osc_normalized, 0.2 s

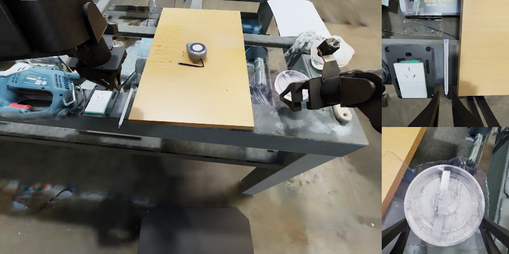R 521 -264 41, 60 15 -79, 24 -97 0, 92. L 521 217 69, 5 -1 -100, -9 -100 0, 16. Base. Camera 218 26 389, 50 0 -87, 0 -100 0

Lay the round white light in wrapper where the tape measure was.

[-0.210, -0.119, -0.012, 0.002, -0.005, 0.000, -0.63, 0.000, 0.000, 0.000, 0.000, 0.000, 0.000, 0.66, 0.000, 0.000, 0.000]
